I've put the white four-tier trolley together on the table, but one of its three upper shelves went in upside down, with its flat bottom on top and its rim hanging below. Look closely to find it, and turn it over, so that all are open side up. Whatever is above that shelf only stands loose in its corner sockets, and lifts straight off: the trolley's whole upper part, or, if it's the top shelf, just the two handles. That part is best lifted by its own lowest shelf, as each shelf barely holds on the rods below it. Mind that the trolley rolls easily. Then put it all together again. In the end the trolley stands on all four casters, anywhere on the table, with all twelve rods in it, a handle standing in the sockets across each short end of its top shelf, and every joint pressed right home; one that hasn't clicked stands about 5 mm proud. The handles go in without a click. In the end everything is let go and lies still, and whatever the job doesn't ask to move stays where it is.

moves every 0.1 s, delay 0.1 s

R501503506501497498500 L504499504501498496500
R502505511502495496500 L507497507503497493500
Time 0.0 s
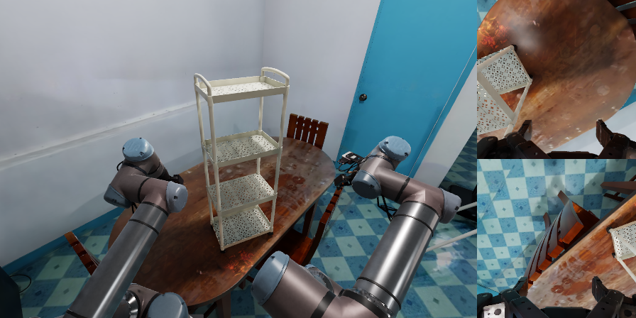C533 R616646417501588548400498505088 L430645421500587548400500499088

R503511522504489491500 L514493514506493485500
R503517531505484487500 L519490520509490478500
R500524542508477481500 L526482526512486467500
R497530549510472476500 L530476530514483458500
R489536551513467472500 L532467528516483449500
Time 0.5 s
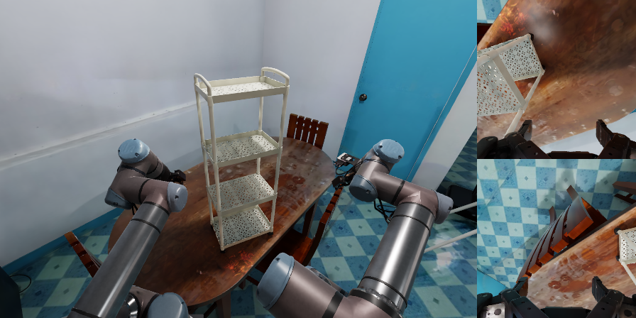C533 R616649424503586552401509492088 L435642425511583555402518492088

R481540549516464469500 L532459525517483443500
R467541540518463467500 L530452517517486439464
R456542530520462467500 L529447509516490437464
R442541516521463467500 L531445499514496437464
R431539504523464468500 L534444492513501439490
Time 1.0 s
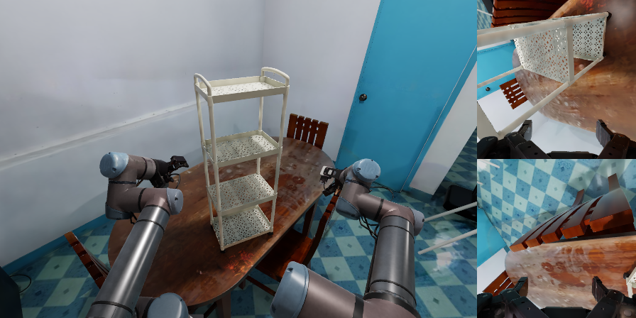C533 R610661438507574567418542462088 L444630432542556571432571485083

R420535490524465469500 L539449487511506444473
R412532480525466471500 L544455484509510449488
R404528470526468473500 L544464484507511458500
R399525462527469475500 L543472486506512466500
R395521457528471477464 L537481489504510475500
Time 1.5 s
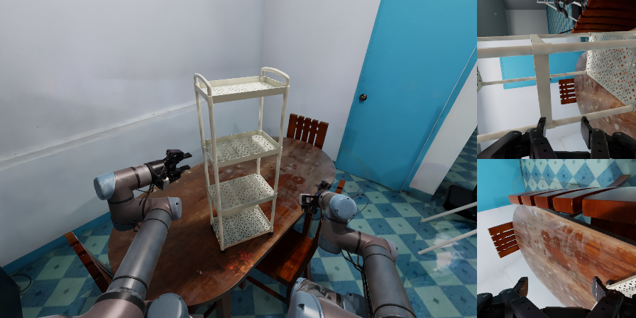C533 R586672436500554584452574453088 L456615430567516573481598496052

R393517453529472479464 L530488492503508483500
R391513453530474481464 L520493495502506489500
R390508453530475483490 L512497497501504494500
R391503458530477485480 L507499499500502497500
R391500463530478487500 L504500499
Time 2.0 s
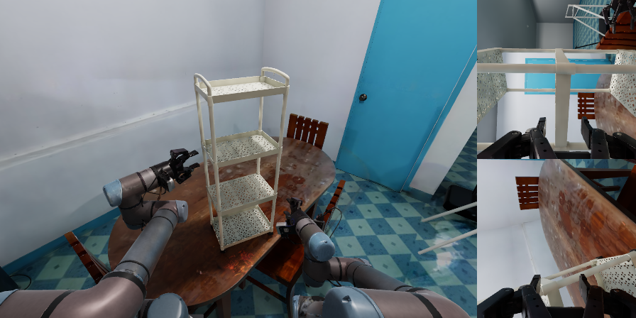C533 R555677425484530594483593468054 L464611427574501567499600500052

R399498470528480489500 L502500500
R408497477526482492500
R427498484521486494500
R444498490516489496500
R464499494511493498500
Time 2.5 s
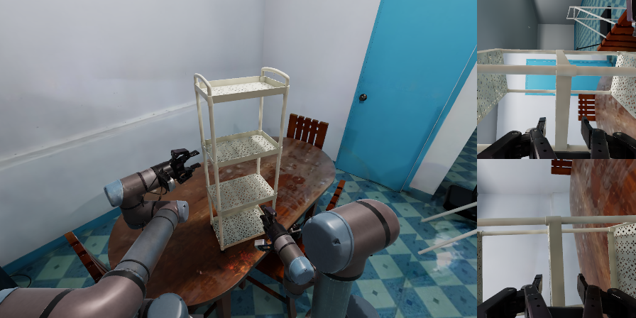C533 R527676418467506594498600492052 L465611427574500567500600499052

R478500497506496499500
R489500499503498499500
R494500500
R498500500
hold
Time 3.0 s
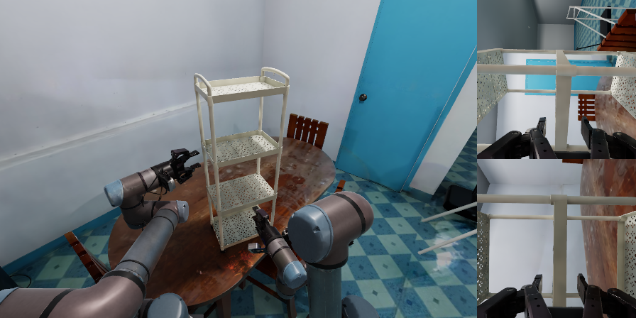C533 R520676417463501593500600499052 L465611427574501567500600499052

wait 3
R498500504 L503500503
R496501508 L506500506
R492501517501499500500 L513501512
R489502525 L520501518
R485502534 L527501524
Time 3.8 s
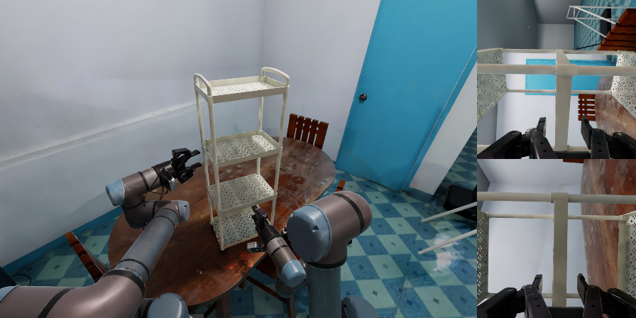C533 R519676418463500593500600500052 L466611429574501567500600499052

R483502540 L531501528
R483501538 L530501527
R485501535 L528500525
R489500526 L521500519
R492500519 L516500514
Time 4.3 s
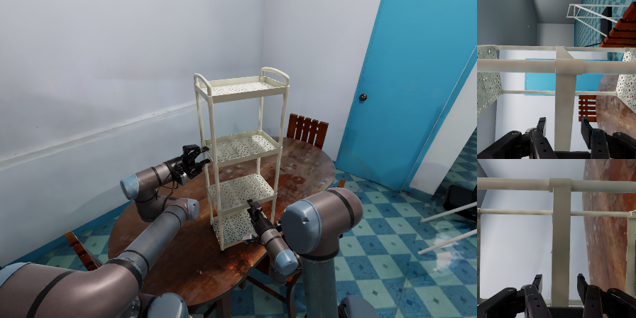C533 R514676429462500592500600500052 L474612436574501567500600500052

R495500512500500500460 L510500509501500500460
R497500507500500500460 L506500505501500500460
R499500504500500500460 L503500503501500500460
L502500501
R500500501500500501464 L501500501500500500460
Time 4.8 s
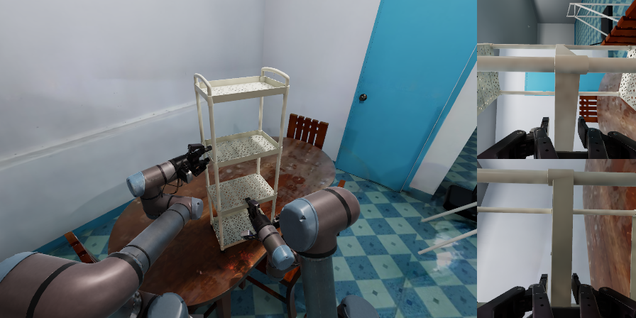C533 R512676433462500592500600501032 L477612439574500567500600500035

R500500500500500501473 L501500500500500500472
R500500500500500501473 L500500500500500500473
R500500500500500500473 L500500500500500500473
hold
hold
